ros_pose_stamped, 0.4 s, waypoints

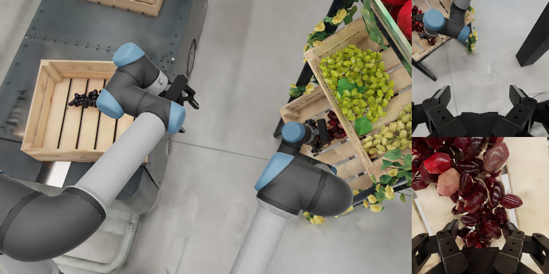R 769 -403 433, 33 -53 -78, -93 -33 -17, 63. L 589 97 796, -18 -59 -79, -96 27 1, 85. Camera 168 -42 1788, 35 7 -93, 20 -98 0
right_pose: {position: {x: 0.7689, y: -0.4034, z: 0.4331}, orientation: {x: 0.753, y: -0.568, z: 0.311, w: 0.120}}
right_gripper: {position: 0.0627}
left_pose: {position: {x: 0.5895, y: 0.0970, z: 0.7965}, orientation: {x: 0.571, y: -0.753, z: 0.194, w: 0.264}}
left_gripper: {position: 0.0846}

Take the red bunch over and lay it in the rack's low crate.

right_pose: {position: {x: 0.7686, y: -0.4026, z: 0.4347}, orientation: {x: 0.753, y: -0.568, z: 0.312, w: 0.120}}
right_gripper: {position: 0.0825}
left_pose: {position: {x: 0.5895, y: 0.0970, z: 0.7965}, orientation: {x: 0.570, y: -0.753, z: 0.193, w: 0.264}}
left_gripper: {position: 0.0850}
